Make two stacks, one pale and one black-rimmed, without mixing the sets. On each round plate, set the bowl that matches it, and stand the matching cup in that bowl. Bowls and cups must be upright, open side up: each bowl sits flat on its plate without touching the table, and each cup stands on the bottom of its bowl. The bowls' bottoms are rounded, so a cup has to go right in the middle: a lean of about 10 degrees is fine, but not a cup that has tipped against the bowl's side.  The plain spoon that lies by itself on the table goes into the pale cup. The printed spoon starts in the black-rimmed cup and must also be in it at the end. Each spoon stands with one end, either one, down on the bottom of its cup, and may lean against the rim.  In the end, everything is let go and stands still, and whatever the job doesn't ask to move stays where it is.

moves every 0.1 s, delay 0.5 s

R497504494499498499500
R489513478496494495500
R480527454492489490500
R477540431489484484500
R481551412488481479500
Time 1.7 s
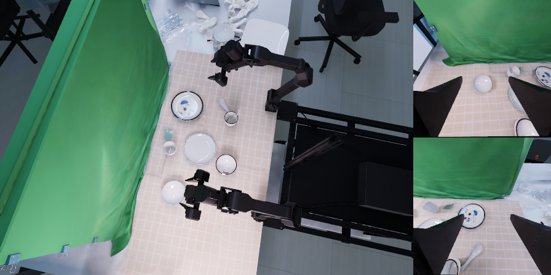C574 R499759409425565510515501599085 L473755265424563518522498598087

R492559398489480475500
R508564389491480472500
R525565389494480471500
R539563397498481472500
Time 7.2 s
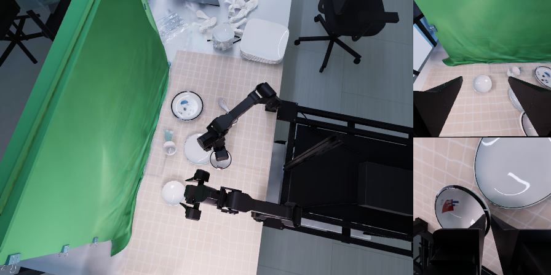C574 R508814326505596474483526595006 L473755265424563518522498598086

R475500596499531501494
R486500583499526501494
R493499565500520501494
R497499538500511501494
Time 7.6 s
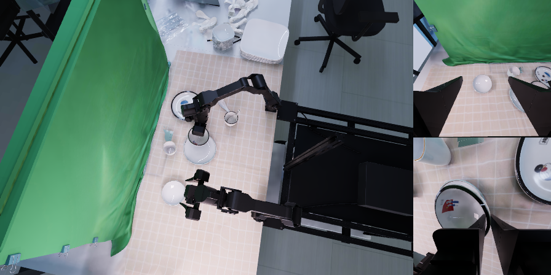C574 R485814359491596474525527593006 L473755265424563518522498598086

R499500515500504501494
R499500502
hold
hold
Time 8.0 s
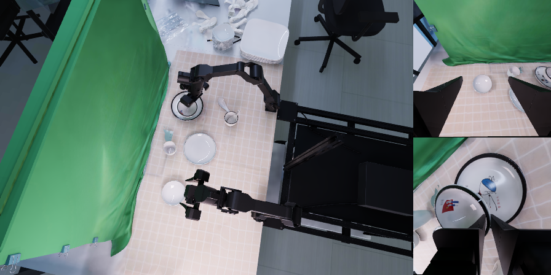C574 R475814395480596480559528576006 L473755265424563518522498598086

hold
hold
R500502500
R500504499
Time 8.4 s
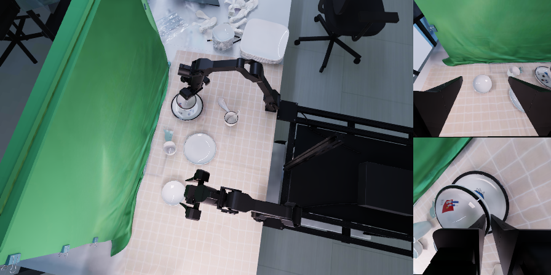C574 R475814402478596482564528571006 L473755265424563518522498598086

R500507498499500499494
R500509498
R499511499499499498494
R499512499
R499511500
R501510500
R500507500
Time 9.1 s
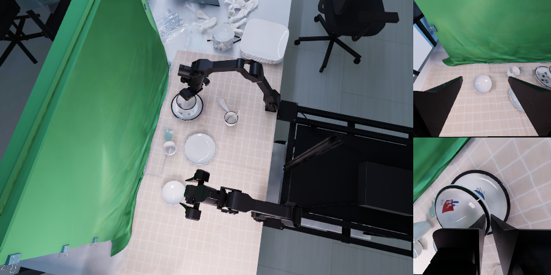C574 R475816402478596481564529571006 L473755265424563518522498598086

R500505499
R499503500
R500503500
hold
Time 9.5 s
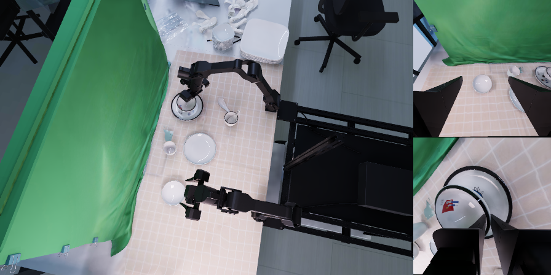C574 R475820401480596480564528571006 L473755265424563518522498598086

hold
R499499500500500500518
R499499500500500500518
R499499499499500500516
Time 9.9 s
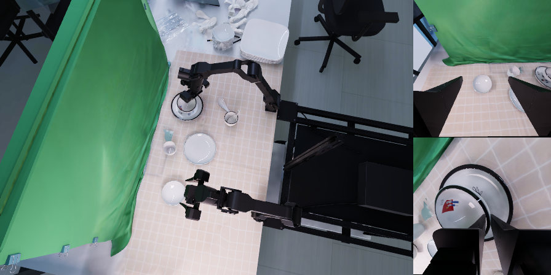C574 R475822402480596480564528571006 L473755265424563518522498598086

hold
hold
hold
hold
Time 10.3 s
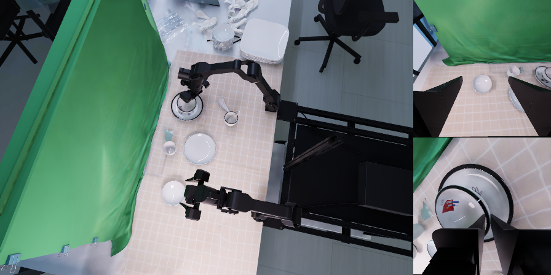C574 R474822401480596480564528571016 L473755265424563518522498598086

hold
R502495502
R503489502
R503485503
